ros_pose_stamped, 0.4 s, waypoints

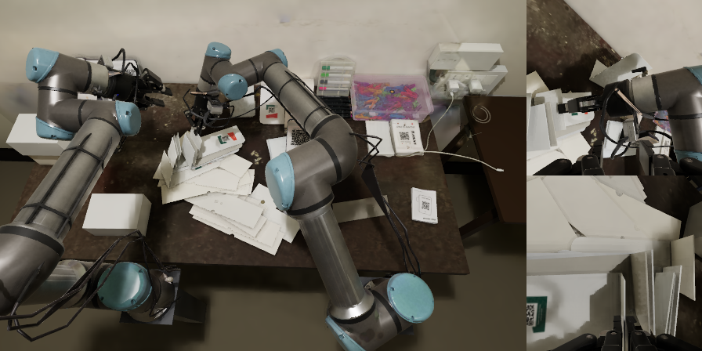R 554 267 109, -35 34 -87, -36 81 46, 7. L 503 311 347, 34 -62 -71, 30 -64 71, 41. Camera -107 -8 1055, 46 3 -89, 4 -100 -1
right_pose: {position: {x: 0.5540, y: 0.2669, z: 0.1091}, orientation: {x: 0.222, y: -0.942, z: -0.212, w: 0.135}}
right_gripper: {position: 0.0071}
left_pose: {position: {x: 0.5028, y: 0.3114, z: 0.3466}, orientation: {x: 0.900, y: 0.211, z: 0.104, w: 0.368}}
left_gripper: {position: 0.0409}

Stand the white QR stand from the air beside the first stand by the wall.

right_pose: {position: {x: 0.5581, y: 0.2631, z: 0.1171}, orientation: {x: 0.219, y: -0.943, z: -0.213, w: 0.132}}
right_gripper: {position: 0.0004}
left_pose: {position: {x: 0.5023, y: 0.3115, z: 0.3468}, orientation: {x: 0.900, y: 0.210, z: 0.104, w: 0.368}}
left_gripper: {position: 0.0407}
